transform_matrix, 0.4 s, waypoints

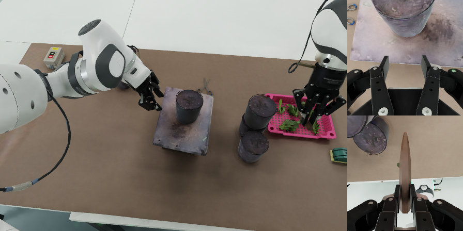R 394 -333 267, -43 5 -90, -10 -100 -1, 17. L 496 107 167, 1 -46 -89, -100 0 -1, 55. Camera -10 5 864, 54 6 -84, 9 -100 -1
right matrix: 0.899 -0.097 -0.427 0.394 -0.082 -0.995 0.055 -0.333 -0.430 -0.014 -0.903 0.267; gripper: 0.017
left matrix: -0.007 -1.000 0.013 0.496 -0.889 0.000 -0.458 0.107 0.458 -0.014 -0.889 0.167; gripper: 0.055

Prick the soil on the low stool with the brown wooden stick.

right matrix: 0.969 0.044 -0.244 0.371 0.042 -0.999 -0.013 -0.377 -0.244 0.002 -0.970 0.213; gripper: 0.000
left matrix: -0.149 -0.985 -0.082 0.511 -0.856 0.170 -0.488 0.112 0.495 -0.003 -0.869 0.171; gripper: 0.056
